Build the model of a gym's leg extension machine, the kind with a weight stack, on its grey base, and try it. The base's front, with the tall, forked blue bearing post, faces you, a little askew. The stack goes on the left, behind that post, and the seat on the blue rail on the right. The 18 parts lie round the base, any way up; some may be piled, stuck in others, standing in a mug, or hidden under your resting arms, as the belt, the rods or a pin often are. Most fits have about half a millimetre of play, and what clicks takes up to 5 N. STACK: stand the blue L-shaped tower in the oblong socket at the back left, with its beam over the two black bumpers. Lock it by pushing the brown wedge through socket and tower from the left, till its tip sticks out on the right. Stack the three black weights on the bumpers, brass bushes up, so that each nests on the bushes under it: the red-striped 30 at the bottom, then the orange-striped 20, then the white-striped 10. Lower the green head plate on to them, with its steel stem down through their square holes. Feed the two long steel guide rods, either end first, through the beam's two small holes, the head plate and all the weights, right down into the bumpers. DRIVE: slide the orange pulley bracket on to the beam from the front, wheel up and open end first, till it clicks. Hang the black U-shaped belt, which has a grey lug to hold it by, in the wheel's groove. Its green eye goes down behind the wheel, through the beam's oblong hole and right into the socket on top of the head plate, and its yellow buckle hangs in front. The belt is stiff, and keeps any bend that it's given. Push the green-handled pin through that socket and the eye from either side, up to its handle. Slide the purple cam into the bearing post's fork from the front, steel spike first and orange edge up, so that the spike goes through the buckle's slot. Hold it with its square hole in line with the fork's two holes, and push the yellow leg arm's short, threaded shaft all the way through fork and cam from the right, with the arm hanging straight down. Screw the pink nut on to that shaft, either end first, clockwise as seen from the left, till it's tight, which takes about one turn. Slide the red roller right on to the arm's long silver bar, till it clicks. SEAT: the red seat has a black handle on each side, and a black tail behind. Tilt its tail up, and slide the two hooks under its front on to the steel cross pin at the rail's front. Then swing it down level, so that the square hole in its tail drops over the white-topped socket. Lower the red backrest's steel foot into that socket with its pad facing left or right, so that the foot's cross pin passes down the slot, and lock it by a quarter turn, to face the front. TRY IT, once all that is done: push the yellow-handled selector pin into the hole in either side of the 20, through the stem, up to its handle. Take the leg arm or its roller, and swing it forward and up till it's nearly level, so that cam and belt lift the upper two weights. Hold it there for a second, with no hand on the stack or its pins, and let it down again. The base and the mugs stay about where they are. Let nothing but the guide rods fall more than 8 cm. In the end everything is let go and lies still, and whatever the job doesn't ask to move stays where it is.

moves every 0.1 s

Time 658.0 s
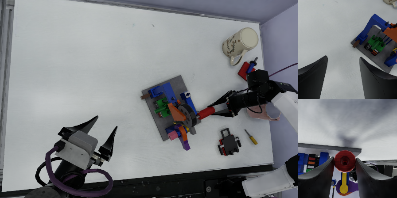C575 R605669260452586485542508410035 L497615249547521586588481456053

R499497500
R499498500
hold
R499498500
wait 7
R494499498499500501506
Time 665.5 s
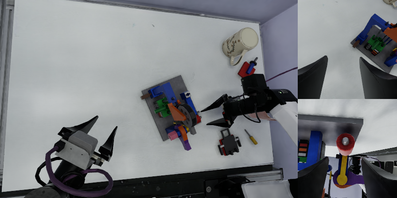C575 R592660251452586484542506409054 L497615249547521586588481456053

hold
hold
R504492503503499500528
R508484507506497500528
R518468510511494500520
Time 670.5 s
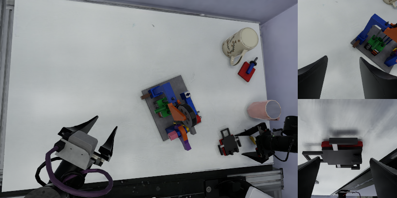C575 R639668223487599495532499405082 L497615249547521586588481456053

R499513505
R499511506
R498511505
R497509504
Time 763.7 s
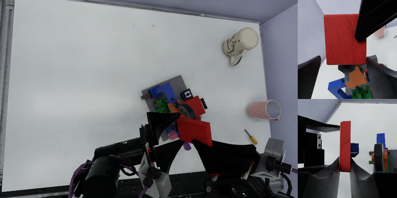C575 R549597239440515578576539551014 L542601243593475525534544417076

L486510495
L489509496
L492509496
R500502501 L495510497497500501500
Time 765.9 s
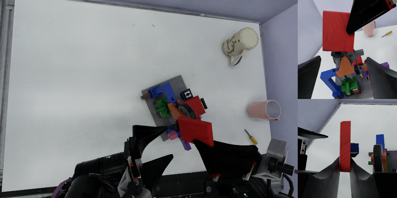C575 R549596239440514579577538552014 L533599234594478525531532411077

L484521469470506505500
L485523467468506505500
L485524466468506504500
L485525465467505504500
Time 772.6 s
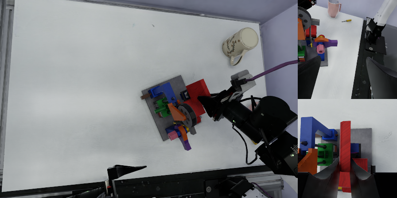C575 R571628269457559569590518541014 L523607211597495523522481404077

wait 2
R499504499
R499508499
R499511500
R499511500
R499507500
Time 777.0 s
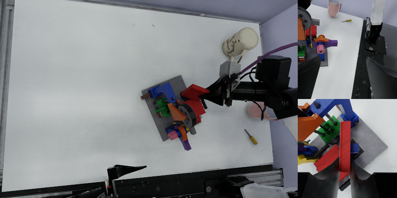C575 R573634271420559511527520594014 L523607211597495523522481404077

R502501498502487500490
R502501497502492500490
R501501497502495500490
R501501497501496500490
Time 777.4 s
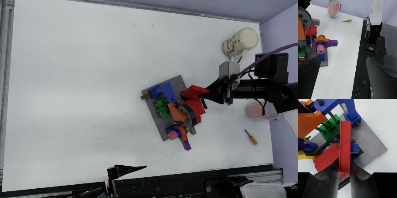C575 R573634271420559506521518596014 L523607211597495523522481404077

R502500498501496500490
R501500498
R501500498
R501500498
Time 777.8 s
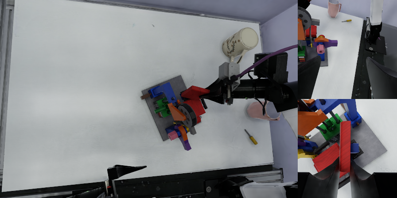C575 R573634271419559505519517597014 L523607211597495523522481404077

R501500498
R501500498
R501500498
hold
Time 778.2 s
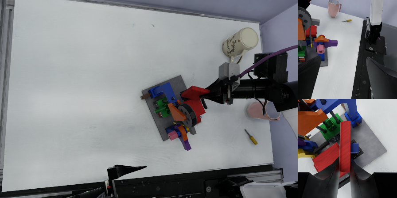C575 R573634271419559505518517597014 L523607211597495523522481404077

hold
R500500499499500500514
R499500500500500500514
R499500500500500500513
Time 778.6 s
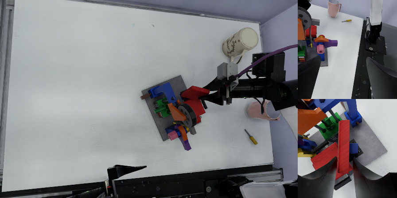C575 R573636271420559503517517597026 L523607211597495523522481404077

R499495499
R499491497
R499490497
R504487497
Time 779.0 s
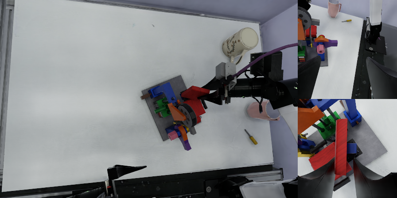C575 R573637272420559503517517597027 L523607211597495523522481404077

R508484496
R513482493
R516480489
R517480486
R515480484
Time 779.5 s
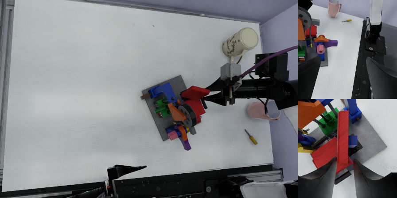C575 R576635271420560504518517597027 L523607211597495523522481404077

R512482483
R510487483
R508493484497500501500
R508495483496500501500
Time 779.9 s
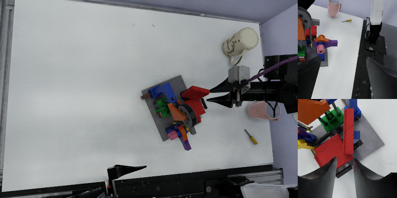C575 R579632269420560506517514598027 L523607211597495523522481404077

R508495483496500501500
R509494482497500502500
R508493484497501502500
R506494486497500502500
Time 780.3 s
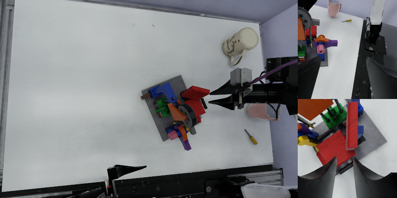C575 R581632268420560506518514597027 L523607211597495523522481404077

R503494488497500502500
R502495489497500502500
R501495490497500502500
R501495490497500502500
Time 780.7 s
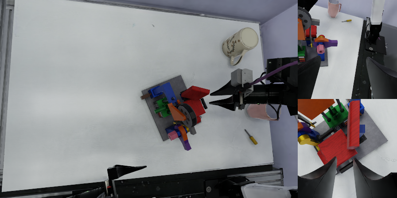C575 R581632267421561505517515597027 L523607211597495523522481404077

R501495491498500502500
R501495492
R500497495
R499499498
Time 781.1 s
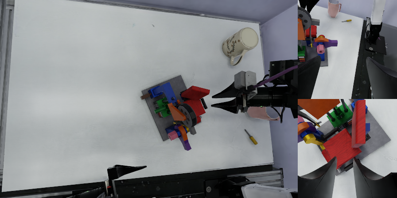C575 R581630265420560505517516597027 L523607211597495523522481404077

hold
R499502501
R499502501
R500502501
R500502501
R500502501
R500502501
R500502501
R500502501
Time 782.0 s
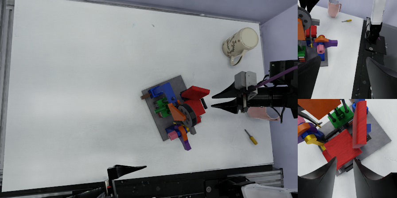C575 R581630264419559504517516597027 L523607211597495523522481404077

R501503505497504499540
R502504509494507499540
R500505511489512496540
R498505514485515493516
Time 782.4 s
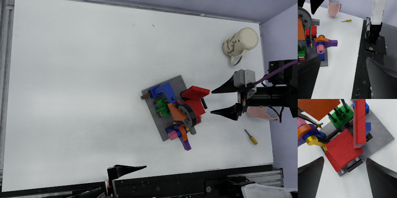C575 R581631265420560504522523595074 L523607211597495523522481404077

R496503513483518490512
R496498512484519487500
R494497506483520486500
R495497504483522485500
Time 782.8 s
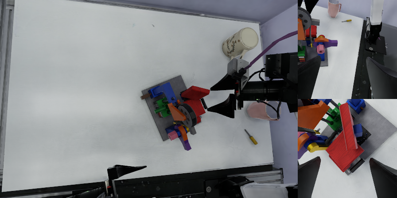C575 R579631267425566506535533588081 L523607211597495523522481404077

R496498503482524484500
R497498501482525483500
R497496501484525483500
R497495500485526484500
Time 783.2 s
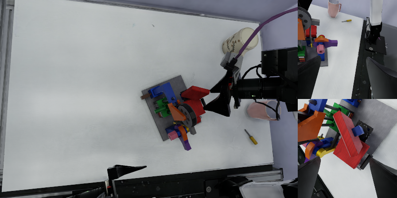C575 R576629267436577508557540572081 L523607211597495523522481404077

R497495500487527484500
R497495501488528484500
R496494502490529484500
R496494502491530484500
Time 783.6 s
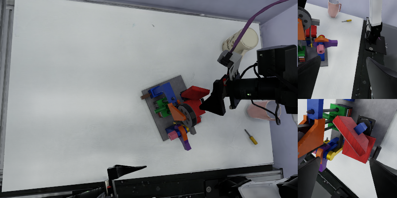C575 R573627265448585511575539553081 L523607211597495523522481404077

R497493503492531485500
R497493504494531486500
R498494505496532486500
R498497506498532485500
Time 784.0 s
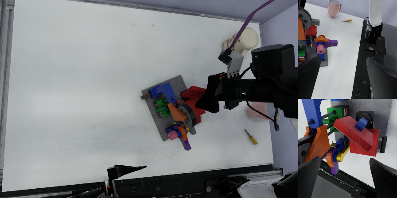C575 R571624264461590516589534530081 L523607211597495523522481404077

R499500508500532484500
R499502511502532484500
R501504514505532484500
R502504516507531484500
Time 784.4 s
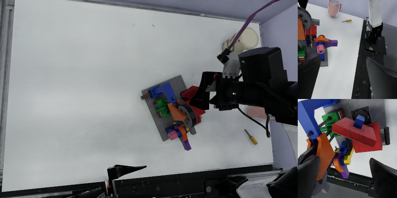C575 R568625264476595522597523507081 L523607211597495523522481404077

R504507517509526484500
R506509519510521485500
R508510518509516486500
R508510518509513488500
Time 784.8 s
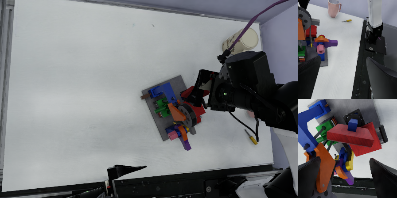C575 R568627265490595528599513492081 L523607211597495523522481404077

R507512518508511489500
R506510516507509491500
R504509517508508491500
R504510517508508491500
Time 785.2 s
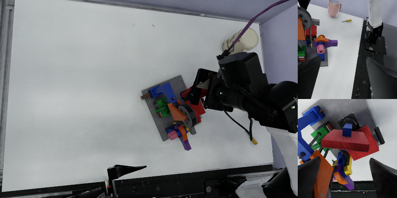C575 R569630267497595531599507487081 L523607211597495523522481404077

R504510516509507490500
R503509515508506491500
R503506514507505493500
R503503514507505495500
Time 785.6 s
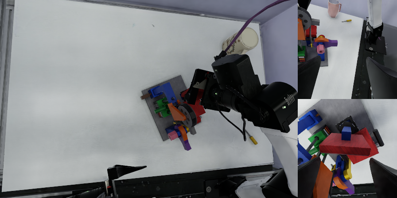C575 R569632267501595532599504486081 L523607211597495523522481404077

R504502514506505495500
R504502513506504495500
R503501513506504495500
R503500511506503496500
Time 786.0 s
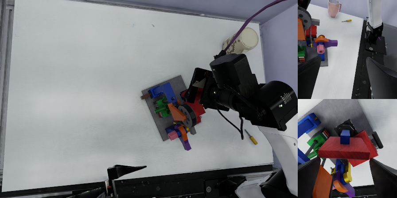C575 R569633269504594534599502484081 L523607211597495523522481404077

R502498509505503497500
R501496506504502498500
R501497503
R500497502
